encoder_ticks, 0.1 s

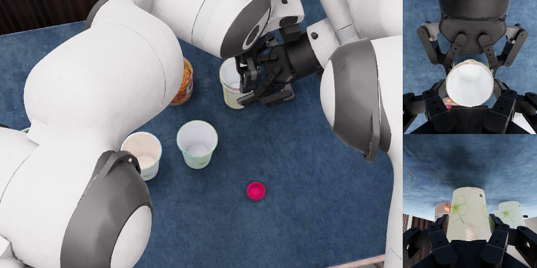R joints -4 39 -10 -110 68 104 -14, 563 -193 56, 0 87 -50, -100 0 0, 60. L joints -28 41 -12 -85 10 125 0, 565 -188 109, -1 0 -100, -100 -3 1, 69. Camera 22 -1 1038, 42 -9 -90, -21 -98 0
1999,2487,1932,796,2817,3231,1888,60,1730,2517,1908,1079,2157,3470,2052,69

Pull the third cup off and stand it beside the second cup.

1999,2487,1932,796,2817,3231,1888,60,1731,2509,1906,1078,2155,3461,2053,69
